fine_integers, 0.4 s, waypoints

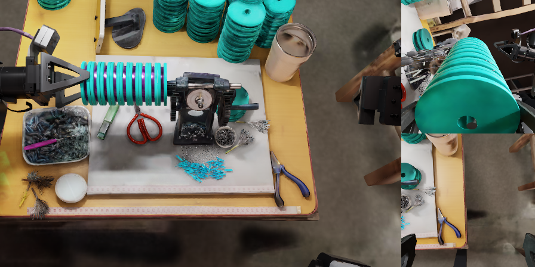R 267 -362 296, 44 -1 -90, -4 -100 0, 90. L 356 122 171, 5 -100 0, -23 -1 97, 77. Camera -4 -5 838, 37 -11 -92, -3 -99 11
26705,-36247,29569,30528,-667,7168,8960,35601,12152,17147,15707,-1424,2183,7717

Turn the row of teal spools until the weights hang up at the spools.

26703,-36244,29575,30529,-665,7169,8960,35333,11970,16956,13801,-9089,9581,7206
